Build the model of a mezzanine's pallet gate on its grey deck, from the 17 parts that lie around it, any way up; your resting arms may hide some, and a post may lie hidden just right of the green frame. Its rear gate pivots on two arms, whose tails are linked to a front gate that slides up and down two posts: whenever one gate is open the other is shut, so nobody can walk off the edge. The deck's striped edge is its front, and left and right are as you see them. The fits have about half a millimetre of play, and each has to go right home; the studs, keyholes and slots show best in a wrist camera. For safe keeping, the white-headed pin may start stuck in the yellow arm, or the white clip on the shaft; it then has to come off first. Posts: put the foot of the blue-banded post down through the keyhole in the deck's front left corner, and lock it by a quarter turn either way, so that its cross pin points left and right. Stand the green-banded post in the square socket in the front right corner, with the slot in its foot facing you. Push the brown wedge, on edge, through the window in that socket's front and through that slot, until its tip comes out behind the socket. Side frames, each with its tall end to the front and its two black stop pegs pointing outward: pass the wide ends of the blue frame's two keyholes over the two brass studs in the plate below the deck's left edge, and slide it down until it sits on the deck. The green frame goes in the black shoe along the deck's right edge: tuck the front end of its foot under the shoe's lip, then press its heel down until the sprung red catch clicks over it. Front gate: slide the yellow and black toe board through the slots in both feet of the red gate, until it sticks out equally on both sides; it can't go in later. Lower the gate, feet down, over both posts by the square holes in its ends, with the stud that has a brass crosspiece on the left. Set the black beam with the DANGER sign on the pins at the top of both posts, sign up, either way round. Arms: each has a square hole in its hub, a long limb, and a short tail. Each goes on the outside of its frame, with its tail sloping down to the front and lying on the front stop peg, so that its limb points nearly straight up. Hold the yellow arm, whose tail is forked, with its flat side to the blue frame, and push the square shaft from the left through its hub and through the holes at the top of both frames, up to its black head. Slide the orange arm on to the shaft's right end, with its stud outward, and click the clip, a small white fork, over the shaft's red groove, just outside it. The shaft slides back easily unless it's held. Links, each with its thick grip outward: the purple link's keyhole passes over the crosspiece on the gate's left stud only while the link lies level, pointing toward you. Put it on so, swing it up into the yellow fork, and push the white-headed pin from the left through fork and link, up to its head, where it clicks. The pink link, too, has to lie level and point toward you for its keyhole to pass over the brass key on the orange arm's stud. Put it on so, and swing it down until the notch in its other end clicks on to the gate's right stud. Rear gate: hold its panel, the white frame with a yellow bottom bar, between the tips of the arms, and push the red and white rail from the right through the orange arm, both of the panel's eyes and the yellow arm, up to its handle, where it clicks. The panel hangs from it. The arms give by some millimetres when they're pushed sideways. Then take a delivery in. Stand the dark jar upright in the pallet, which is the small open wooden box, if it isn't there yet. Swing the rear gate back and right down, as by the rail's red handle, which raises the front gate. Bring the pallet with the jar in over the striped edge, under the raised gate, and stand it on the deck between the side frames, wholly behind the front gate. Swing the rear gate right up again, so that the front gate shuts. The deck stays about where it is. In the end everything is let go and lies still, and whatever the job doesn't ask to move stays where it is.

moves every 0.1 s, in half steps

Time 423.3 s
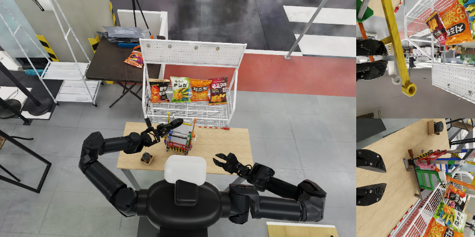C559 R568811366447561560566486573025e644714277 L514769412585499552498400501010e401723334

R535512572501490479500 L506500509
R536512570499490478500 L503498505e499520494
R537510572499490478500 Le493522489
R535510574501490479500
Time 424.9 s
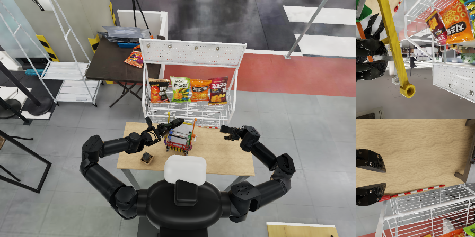C559 R598829417482590540521464591025e630738315 L515769413586498552498400500010e400729331

R537516565497492480500e459522553
R537516563497492480500
R536514557497492480500
R526508541499496488500
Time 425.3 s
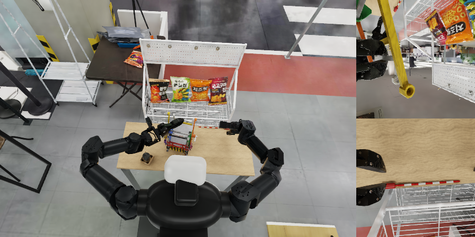C559 R603833427491592537511464593025e623741325 L515769413585498552498400500010e400730331

R517512531500498492500
R516518525501498494500
R509518523499498494500 Le498514492
R512514518 Le498516492
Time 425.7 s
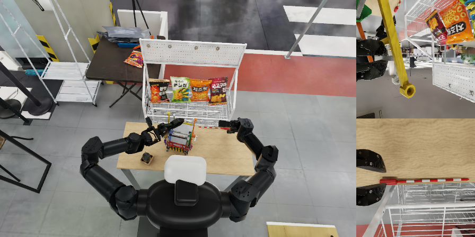C559 R605837433494593536508464593025e617743330 L515769413586498552498400500010e400731330

R508510517501498496500
R509508514
R507506513
R507504513500500498500
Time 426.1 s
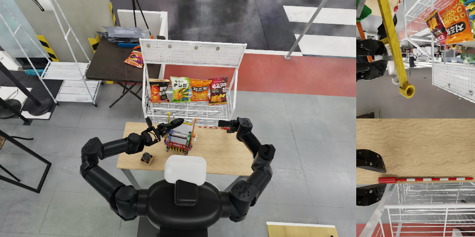C559 R607839435496593536506464593025e613744332 L515769413585498552498400500010e399732330

R509506512499500496500
R505504511
R504500507
R505496505
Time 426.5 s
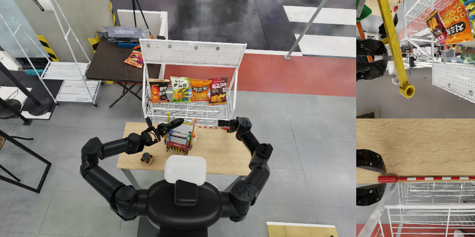C559 R607841436497593535506465593025e610745334 L515769413585498552498400500010e399732330

R503496503
R501496504
R501494504
R501494504
R503496503
R503496503
R501496504
R500496502
R500496502
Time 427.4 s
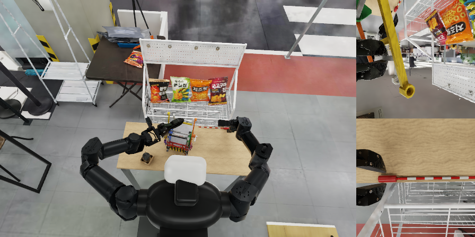C559 R607841436497593535506465593025e610745334 L515769413585498552498400500010e399732330

R503496503
R505496503
R503496503
R500496502
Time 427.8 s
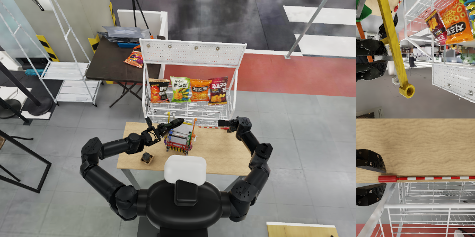C559 R607841436497593535506465593025e610745334 L515769413585498552498400500010e399732330

R502496502
R503496503
R505496503
R505496503
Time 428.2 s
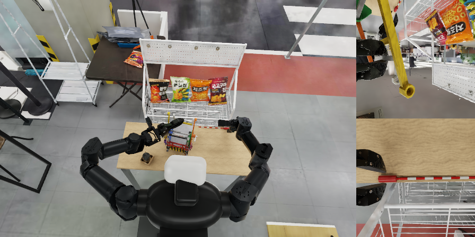C559 R607841436497593535506465593025e610745334 L515769413585498552498400500010e399732330

R500496502
R500496502
R503496503
R505496503
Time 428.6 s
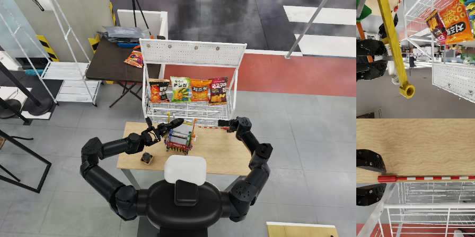C559 R607841436497593535506465593025e610745334 L515769413585498552498400500010e399732330

R505496503
R500496502
R500496502
R503496503
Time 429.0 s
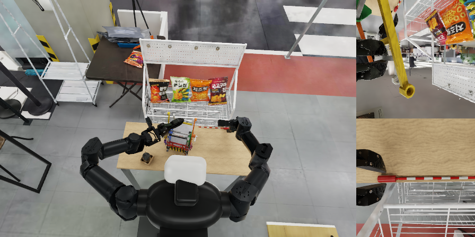C559 R607841436497593535506465593025e610745334 L515769413585498552498400500010e399732330

R505496503
R505496503
R502496502
R500496502
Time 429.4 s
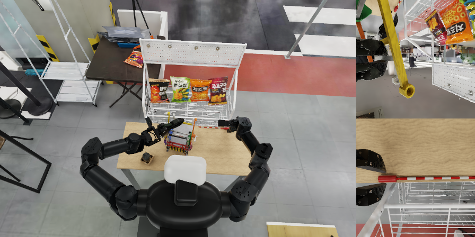C559 R607841436497593535506465593025e610745334 L515769413585498552498400500010e399732330

R503496503
R505496503
R503496503
R500496502
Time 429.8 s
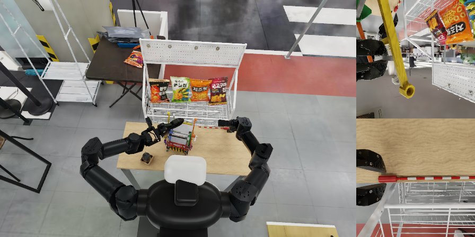C559 R607841436497593535506465593025e610745334 L515769413585498552498400500010e399732330

R500496502
R503496503
R505496503
R505496503
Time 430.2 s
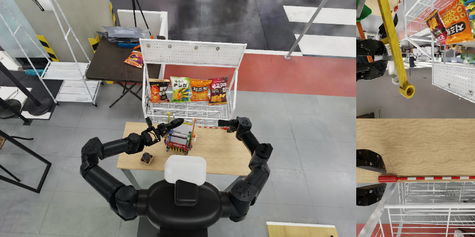C559 R607841436497593535506465593025e610745334 L515769413585498552498400500010e399732330

R500496502
R500496502
R503496503
R505496503
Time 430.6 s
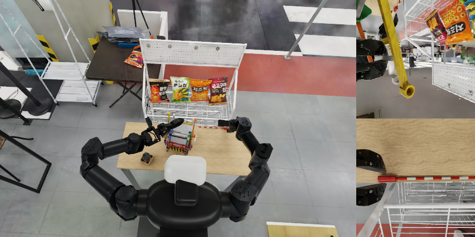C559 R607841436497593535506465593025e610745334 L515769413585498552498400500010e399732330

R505496503
R500496502
R500496502
R503496503
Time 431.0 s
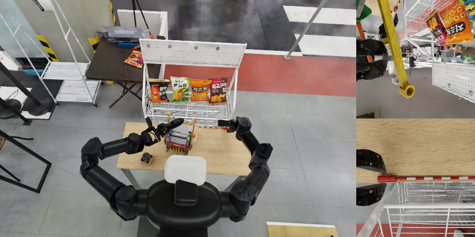C559 R607841436497593535506465593025e610745334 L515769413585498552498400500010e399732330

R505496503
R505496503
R500496502
R500496502
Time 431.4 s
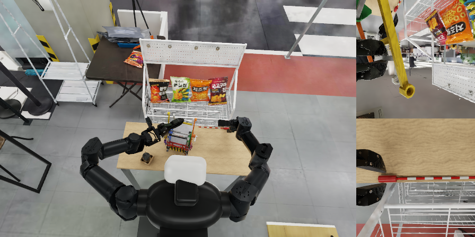C559 R607841436497593535506465593025e610745334 L515769413585498552498400500010e399732330

R503496503
R505496503
R505496503
R502496502
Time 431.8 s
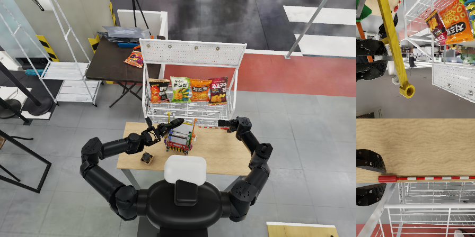C559 R607841436497593535506465593025e610745334 L515769413585498552498400500010e399732330

R500496502
R503496503
R505496503
R503496503
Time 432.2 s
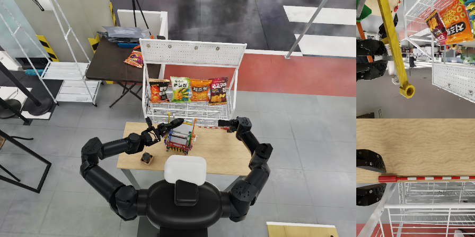C559 R607841436497593535506465593025e610745334 L515769413585498552498400500010e399732330

R500496502
R500496502
R502496502
R505496503
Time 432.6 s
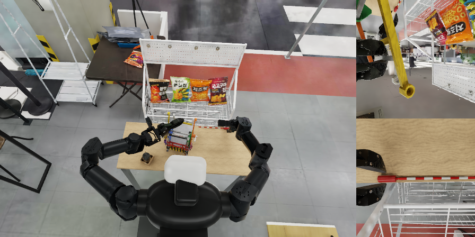C559 R607841436497593535506465593025e610745334 L515769413585498552498400500010e399732330

R505496503
R505496503
R502496502
R502496502
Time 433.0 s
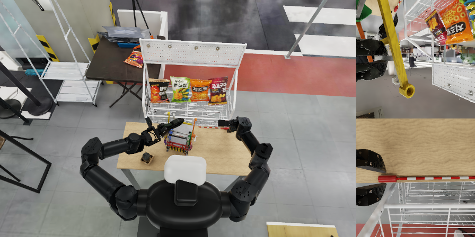C559 R607841436497593535506465593025e610745334 L515769413585498552498400500010e399732330

R501500506
R504506509
R502508510
R504508507
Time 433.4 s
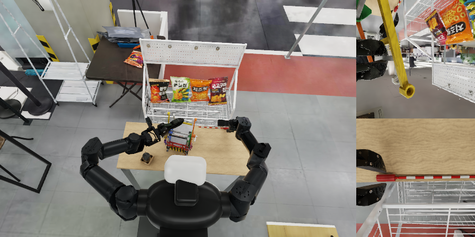C559 R607842437497593536506465593025e608745335 L515769413585498552498400500010e399732330

R506510507
R505510505
R503512505
R503514505
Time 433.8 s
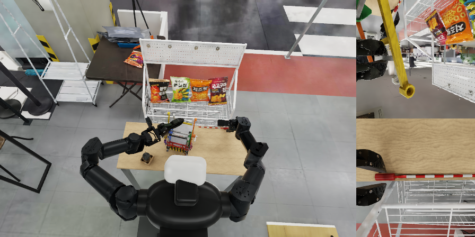C559 R607844439497593536506464593025e605746337 L515769413585498552498400500010e399732330

R503512503
R504508501
R504506501
R502504502
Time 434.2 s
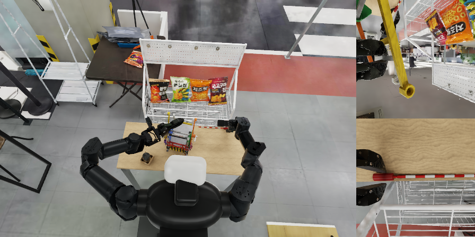C559 R607846439497593536506464593025e601747339 L515769413585498552498400500010e399732330

R502504502
R502504502
R500504502
R502504502
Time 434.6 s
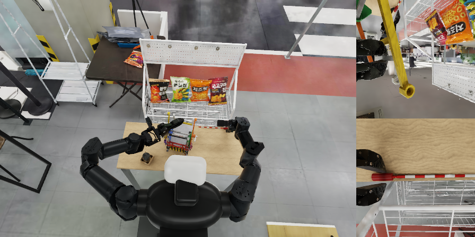C559 R607847440497593536506464593025e599748339 L515769413585498552498400500010e399732330

R500500500
hold
hold
R504500499
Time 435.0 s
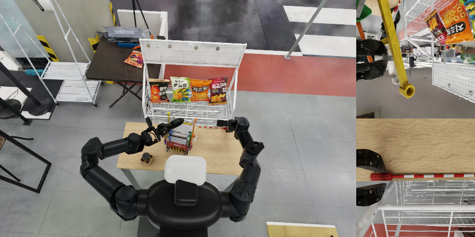C559 R607847440497593536506464593025e599748340 L515769413585498552498400500010e399732330

R504500499
R503502497500500500475
R503502495500500500475
R503502497500500500483
